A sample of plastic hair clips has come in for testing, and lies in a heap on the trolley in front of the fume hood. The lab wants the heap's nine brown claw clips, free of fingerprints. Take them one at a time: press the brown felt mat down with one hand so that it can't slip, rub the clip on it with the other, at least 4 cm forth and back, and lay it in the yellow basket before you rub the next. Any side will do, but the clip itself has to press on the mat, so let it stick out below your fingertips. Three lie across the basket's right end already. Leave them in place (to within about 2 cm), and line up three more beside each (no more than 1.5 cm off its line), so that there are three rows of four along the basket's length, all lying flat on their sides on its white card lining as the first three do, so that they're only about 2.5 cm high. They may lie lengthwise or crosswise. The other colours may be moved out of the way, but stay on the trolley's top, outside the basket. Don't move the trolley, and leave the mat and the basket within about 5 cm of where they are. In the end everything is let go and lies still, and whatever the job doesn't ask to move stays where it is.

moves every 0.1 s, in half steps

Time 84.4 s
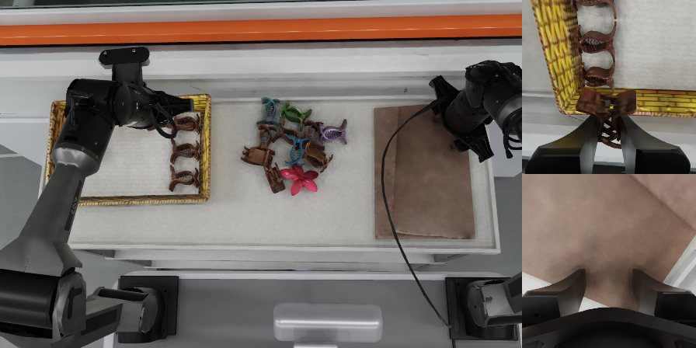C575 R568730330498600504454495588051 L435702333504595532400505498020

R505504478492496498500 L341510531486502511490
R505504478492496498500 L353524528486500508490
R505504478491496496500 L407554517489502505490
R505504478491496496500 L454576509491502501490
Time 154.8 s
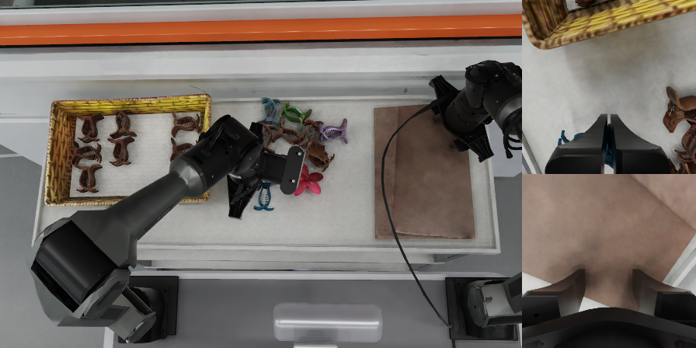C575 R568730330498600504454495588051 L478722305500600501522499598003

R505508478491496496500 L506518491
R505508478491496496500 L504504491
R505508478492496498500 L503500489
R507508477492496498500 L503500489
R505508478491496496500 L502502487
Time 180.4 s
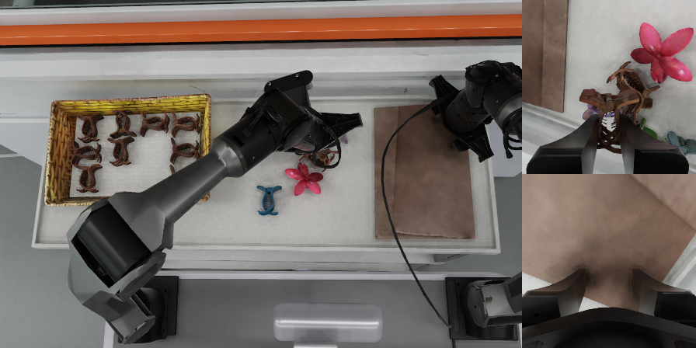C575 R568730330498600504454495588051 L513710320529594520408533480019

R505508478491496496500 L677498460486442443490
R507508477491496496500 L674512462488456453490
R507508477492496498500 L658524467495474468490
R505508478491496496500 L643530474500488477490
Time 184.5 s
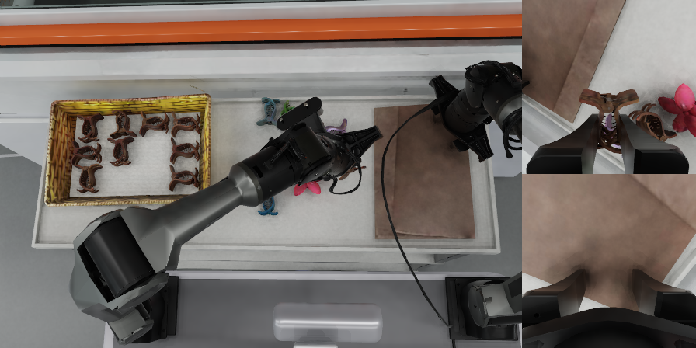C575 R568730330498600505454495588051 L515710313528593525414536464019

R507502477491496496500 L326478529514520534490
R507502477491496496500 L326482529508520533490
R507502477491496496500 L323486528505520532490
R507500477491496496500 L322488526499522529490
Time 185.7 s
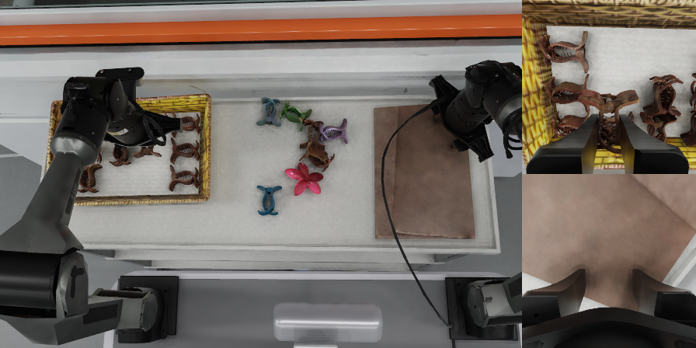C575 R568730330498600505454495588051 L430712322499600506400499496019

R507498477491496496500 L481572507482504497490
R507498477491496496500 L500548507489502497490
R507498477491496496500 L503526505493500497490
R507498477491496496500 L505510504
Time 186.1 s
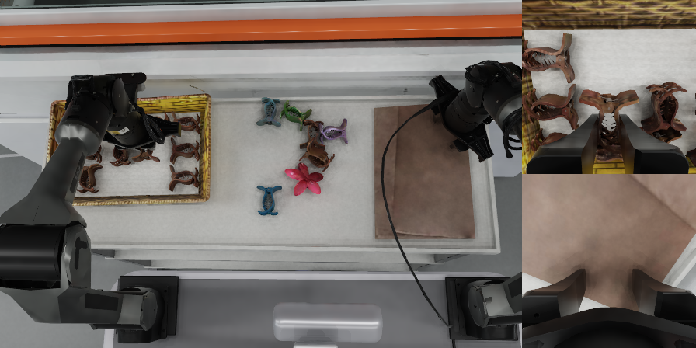C575 R568730330498600505454495588051 L428719322499600501400499499019

R507498477491496496500 L504506502
R507498477491496496500 L504506502
R507498477491496496500 L505504504
R507498477491496496500 L504502502
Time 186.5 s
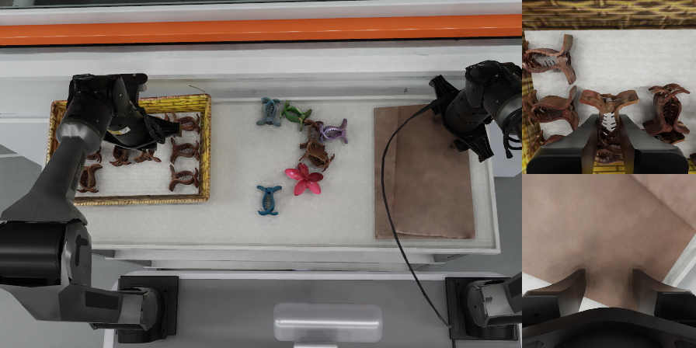C575 R568730330498600505454495588051 L429719322500600500400500499019

R507498477491496496500 L502500503
R507498477491496496500
R507498477491496496500
R507498477491496496500
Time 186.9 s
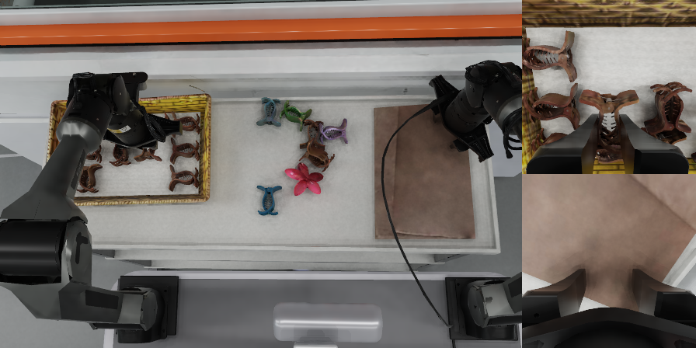C575 R568730330498600505454495588051 L429719322500600500400500498019

R507498477491496496500
R507500477491496496500
R507500477491496496500
R507498477491496496500 L498516501500496500490
R507500477491496496500 L497534499500492500490
R507500477491496496500 L497546499500492500490
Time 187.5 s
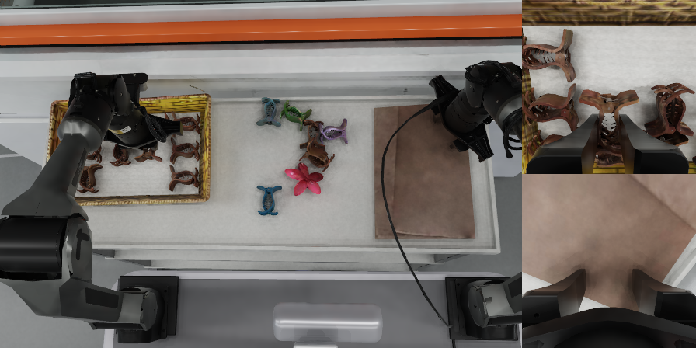C575 R568730330498600505454495588051 L429721323500600500400500497019

R507500477491496496500 L499552498500494500490
R507500477491496496500 L499534498
R507500477491496496500 L499518498
R507500477491496496500 L499506498
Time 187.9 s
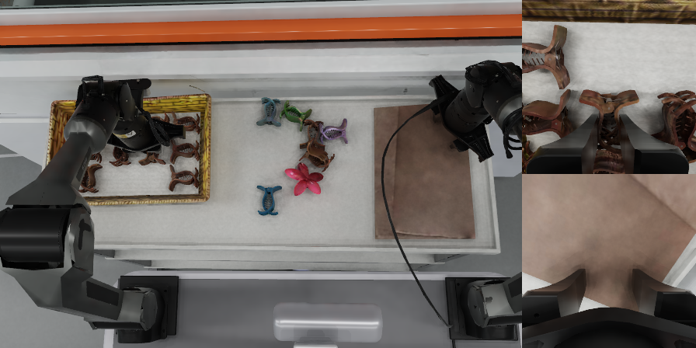C575 R568730330498600505454495588051 L429727323500600500400500496019

R507500477491496496500 L501504497
R507500477491496496500 L501504497
R507500477491496496500 L501504497
R507500477491496496500 L501504497
R507500477491496496500 L501504497
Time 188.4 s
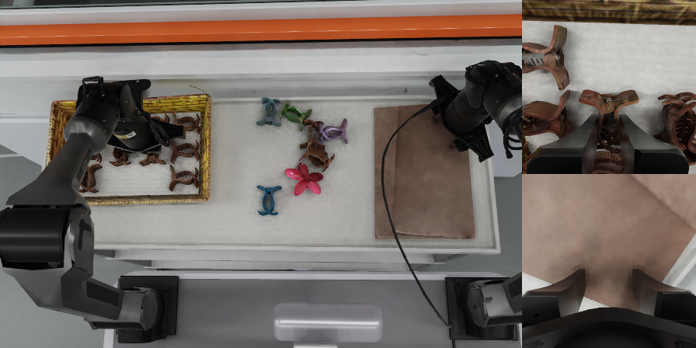C575 R568730330498600505454495588051 L429727322500600500400500495019

R507500477491496496500
R507502477491496496500
R507502477491496496500
R507502477491496496500 L500500500500500500514
R507502477491496496500 L500500500500500500509
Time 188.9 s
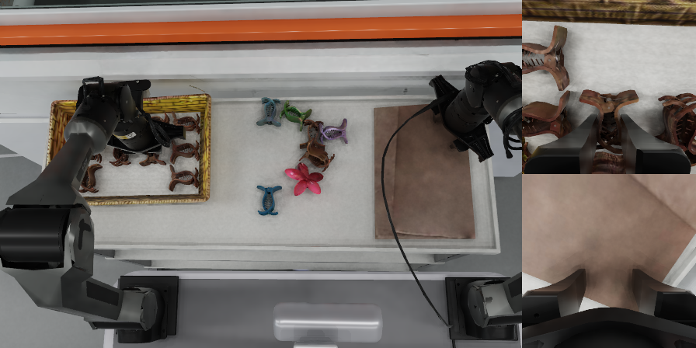C575 R568730330498600505454495588051 L429727322500600500400500495025

R507502477491496496500 L500500500500500500506
R507502477491496496500
R507502477491496496500
R507502477491496496500
R507502477491496496500
R507502477491496496500
R507502477491496496500 L500472500
R507502477491496496500 L500446500503500501500
R507502477491496496500 L507412500505502501500
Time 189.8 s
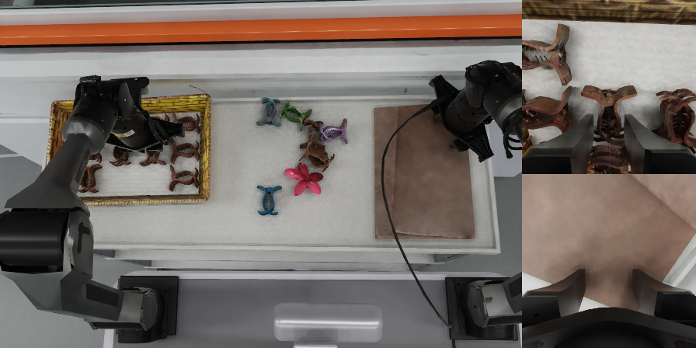C575 R568730330498600505454495588051 L429724323500600501400500494028

R507504477491496496500 L514390496507504503500
R507504477491496496500 L563416488511514510540
R507504477491496496500 L608448481513526518540
R507504477491496496500 L636476478518534522537
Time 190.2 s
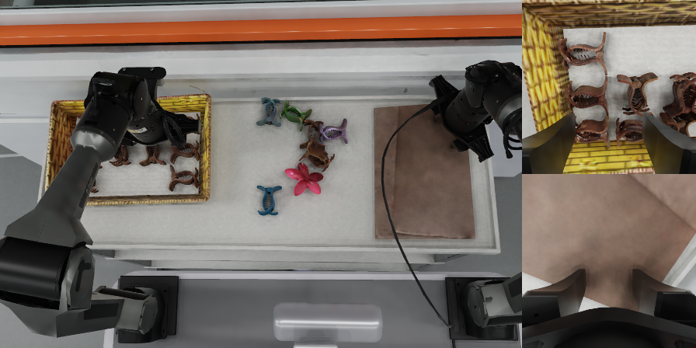C575 R568730330498600505454495588051 L441712321496600507400496503068

R507504477491496496500 L643488477521534523517
R507504477491496496500 L642492479526536519506
R507504477491496496500 L643490486530536515500
R507504477491496496500 L645492489532538511500
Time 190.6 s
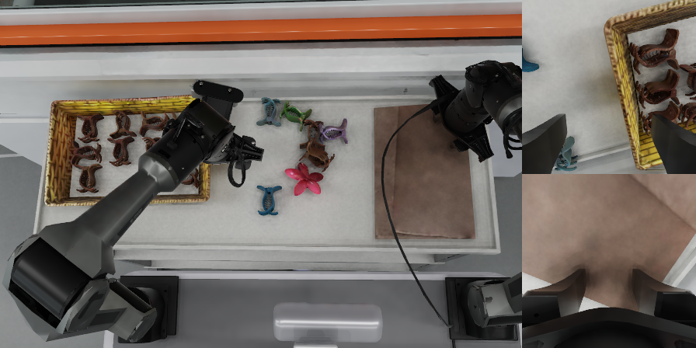C575 R568730330498600505454495588051 L466711316489597520404485523079

R507504477491496496500 L648492494535540507500
R507504477491496496500 L652488496536542502500
R507504477491496496500 L655484497537544496500
R507504477491496496500 L649484499535544493500
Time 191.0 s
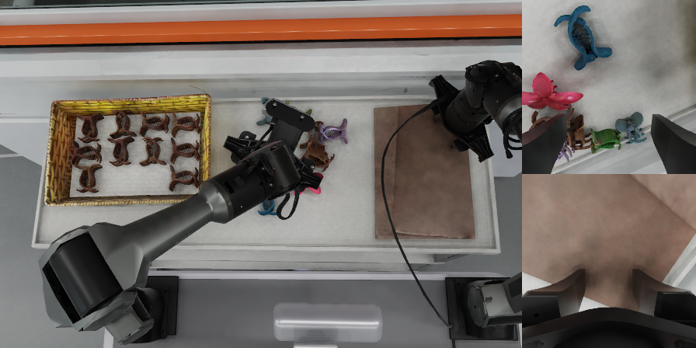C575 R568730330498600505454495588051 L491712312495593536411479541079

R507506477491496496500 L643484500533542489500
R507506477491496496500 L602498510525532492500
R507506477491496496500 L567512518519522493500
R507506477491496496500 L534506521514512496500
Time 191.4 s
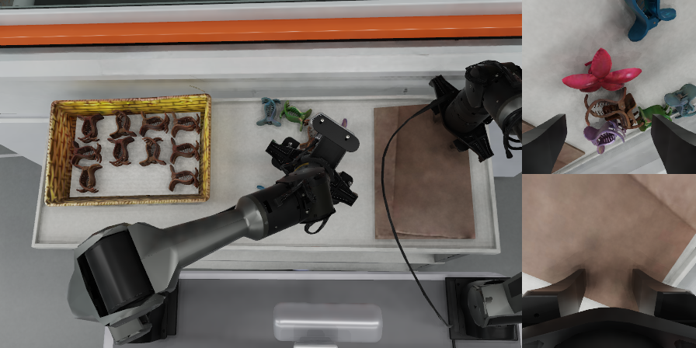C575 R568730330498600505454495588051 L506716312504590544417479552079

R507506477491496496500 L519492519512508497500
R507506477491496496500 L509484515511506498500
R507506477491496496500 L508480514511506498500
R507506477491496496500 L507480512509506499500
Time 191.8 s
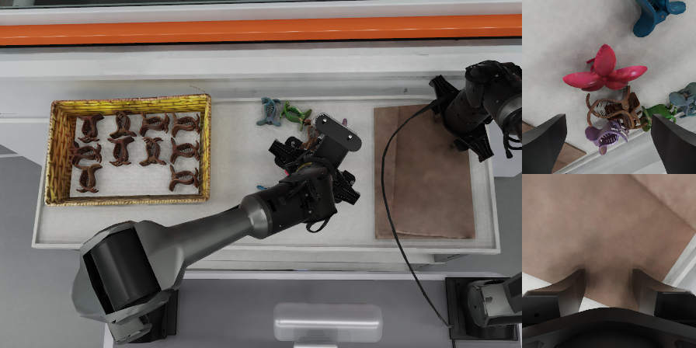C575 R568730330498600505454495588051 L506717313505589545417478552079

R507506477491496496500 L507480512509506499500
R507506477491496496500 L506482510508506498500
R507506477491496496500 L507484508505504497500
R507508477491496496500 L507486503
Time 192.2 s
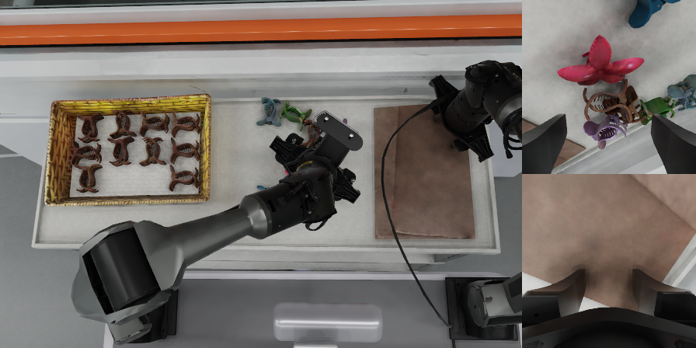C575 R568730330498600505454495588051 L507716314506588547418477553079

R507508477491496496500 L503490501
R507508477492496498500 L503492501
R507508477491496496500 L503494501
R505508478491496496500
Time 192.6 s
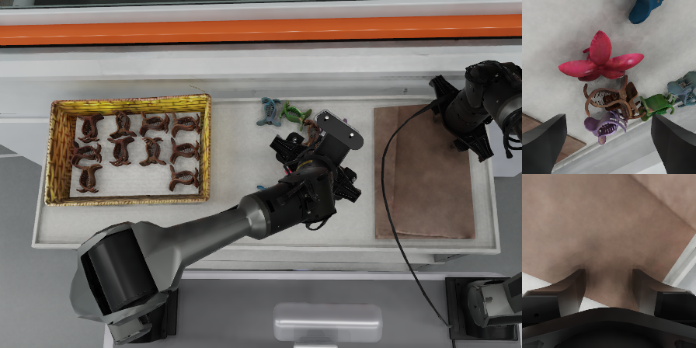C575 R568730330498600505454495588051 L507715314507588548418477553079

R505508478491496496500
R507508477491496496500
R507508477491496496500
R507508477491496496500 L499506503
R507508477491496496500 L499512505
R507508477491496496500 L500516507
R507508477491496496500 L501520509
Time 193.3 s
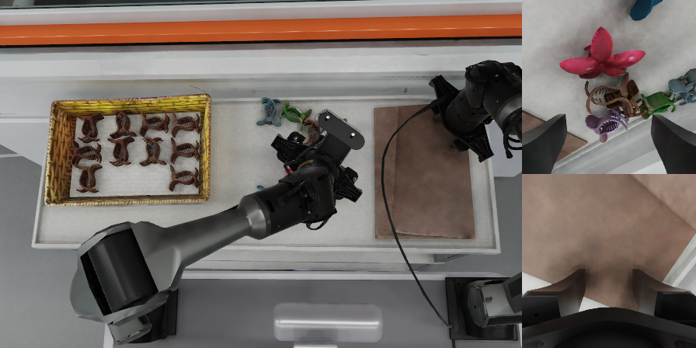C575 R568730330498600505454495588051 L508715314507587548419478554079

R507508477491496496500 L499522510
R507508477491496496500 L496526509
R507508477491496496500 L496528512
R507508477491496496500 L494530513
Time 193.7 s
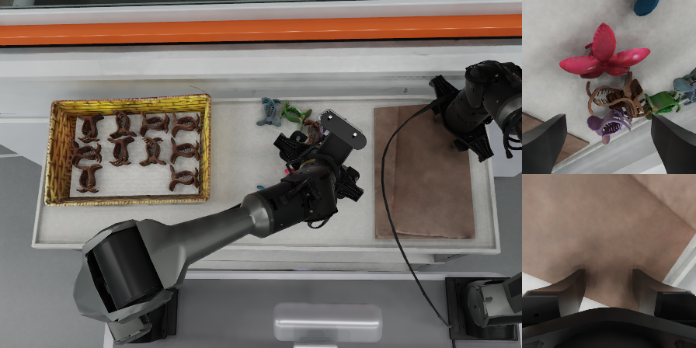C575 R568730330498600505454495588051 L509716315508587548419478554079

R507508477491496496500 L494532513
R507510477491496496500 L493528511
R507510477491496496500 L492526510
R507510477491496496500 L492528510
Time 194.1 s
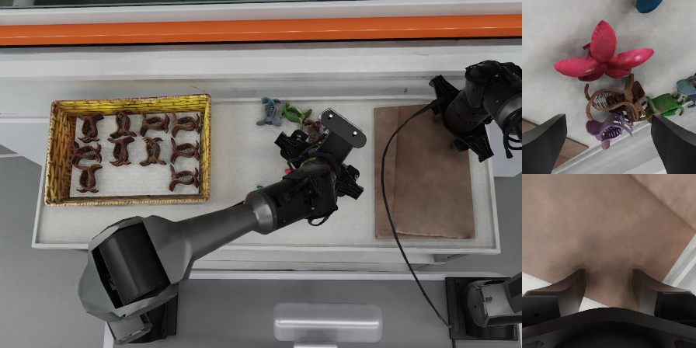C575 R568730330498600505454495588051 L509719317508587548419477555079

R507510477492496498500 L493530511
R507510477491496496500 L493530511
R505510478491496496500 L492526510
R505510478491496496500 L492526510
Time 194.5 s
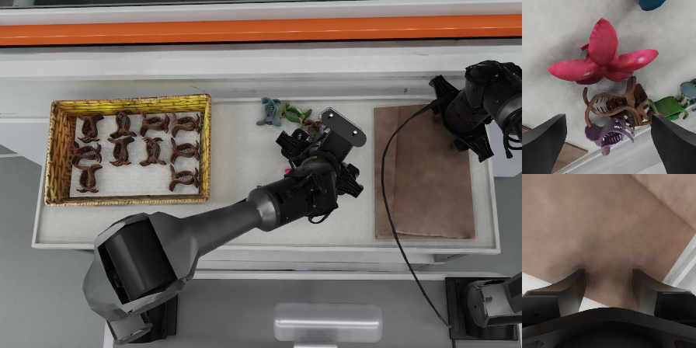C575 R568730330498600505454495588051 L509721318508587548419477555079

R507508477491496496500 L493528511
R507508477491496496500 L493530511
R507508477491496496500 L493530511
R507508477491496496500 L491524508
